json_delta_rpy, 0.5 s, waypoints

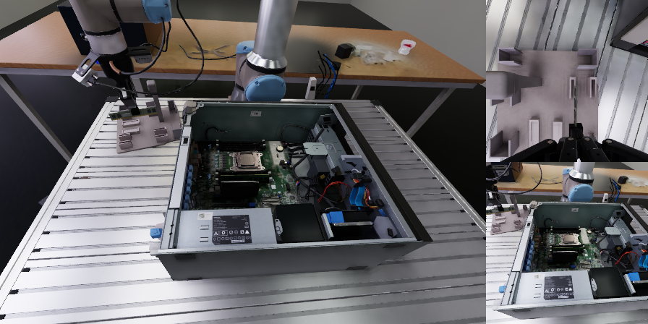R 177 -373 115, 0 0 -100, 96 28 0, 3. Camera 732 -108 506, -65 10 -75, 7 100 7

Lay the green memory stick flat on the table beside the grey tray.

{"arm": {"position": {"x": 126.4, "y": -4.5, "z": -58.8}, "rotation": {"roll": -2.9, "pitch": 32.3, "yaw": -12.2}, "grip": 0.00}}
